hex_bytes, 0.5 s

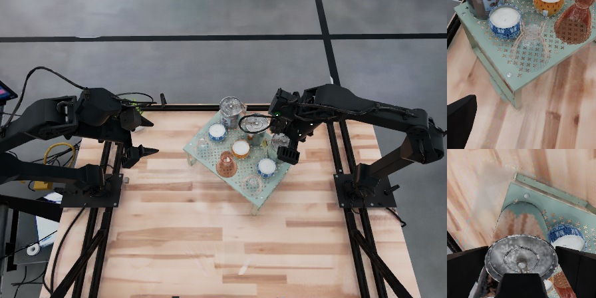R 184 706 347, -19 98 6, -30 0 -95, 79. L -202 621 324, 67 72 20, 27 1 -96, 79. Camera 934, 0 91 42, 100 0 0

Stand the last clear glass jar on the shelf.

8228256DE800800800000800800800800800800009
